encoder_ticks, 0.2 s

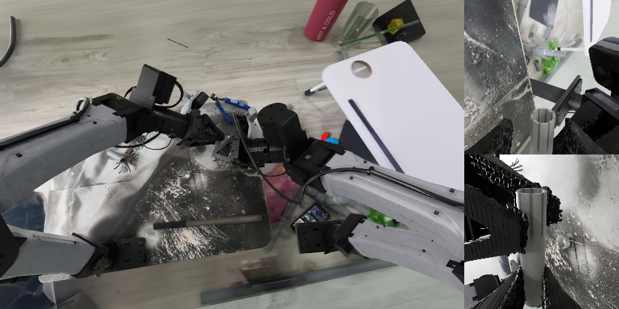R joints 40 83 39 5 -34 66, 226 1 111, 14 83 -54, -10 -53 -84, 14. L joints -29 102 63 -22 52 -35, 270 4 108, -14 -83 -54, -8 -53 84, 38. Camera 85 -6 609, 27 -5 -96, -7 -100 4
2504,2998,2495,2102,1666,2803,14,1715,3214,2763,1793,2639,1654,38

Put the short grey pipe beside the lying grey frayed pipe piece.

2504,2998,2495,2102,1666,2803,0,1712,3212,2763,1800,2641,1645,24
